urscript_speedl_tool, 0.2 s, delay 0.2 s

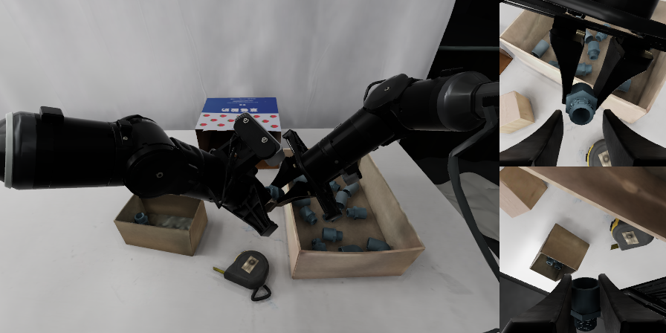R 49 323 319, -65 76 4, 32 32 -89, 23. L 18 306 298, 54 71 44, 52 12 -84, 35. Camera 482, -1 63 77, 100 1 0

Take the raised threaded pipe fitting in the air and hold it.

speedl(in_tool([0.000, 0.000, 0.000, 0.00, 0.00, 0.00]), a=5) # right
rq_move(255) # right
speedl(in_tool([0.000, 0.000, 0.000, 0.00, 0.00, 0.00]), a=5) # left
rq_move(180) # left
